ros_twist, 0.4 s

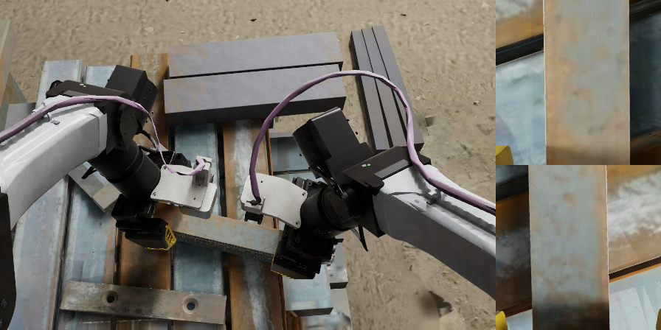R 331 -41 54, 11 41 -91, 97 -23 1, 70. L 364 118 45, -11 -40 -91, -97 22 2, 69. Camera 48 9 735, 50 1 -86, 1 -100 0

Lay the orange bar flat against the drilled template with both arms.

right_twist: {linear: {x: -0.001, y: -0.001, z: 0.000}, angular: {x: 0.02, y: -0.01, z: 0.00}}
right_gripper: {position: 0.070}
left_twist: {linear: {x: 0.001, y: 0.000, z: -0.001}, angular: {x: 0.00, y: 0.00, z: 0.00}}
left_gripper: {position: 0.070}
